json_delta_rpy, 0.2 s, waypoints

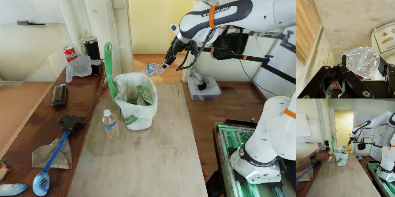R 456 -382 247, 46 0 -89, -1 100 0, 59. Camera 439 406 726, 10 -71 -69, -99 -14 0

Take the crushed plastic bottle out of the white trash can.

{"arm": {"position": {"x": -4.5, "y": 18.2, "z": -29.0}, "rotation": {"roll": 4.0, "pitch": -8.3, "yaw": -2.1}, "grip": 0.22}}
